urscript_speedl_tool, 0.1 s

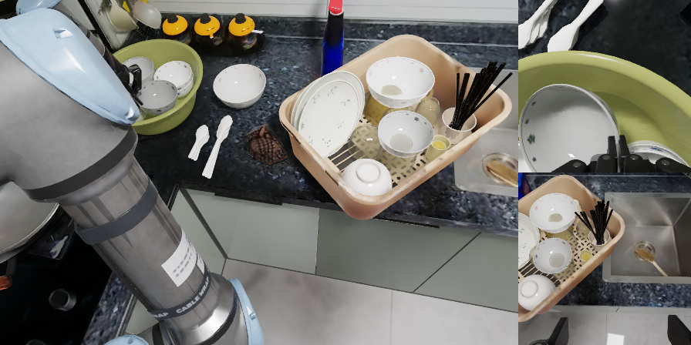R 364 333 245, 9 87 49, 98 0 -18, 88. L -397 641 634, 19 98 10, -81 21 -55, 6. Camera 761, -10 85 52, 99 12 0

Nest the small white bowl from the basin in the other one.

speedl(in_tool([0.000, 0.000, 0.000, 0.00, 0.00, 0.00]), a=5) # right
rq_move(0) # right
speedl(in_tool([0.000, 0.000, 0.000, 0.00, 0.00, 0.00]), a=5) # left
rq_move(254) # left
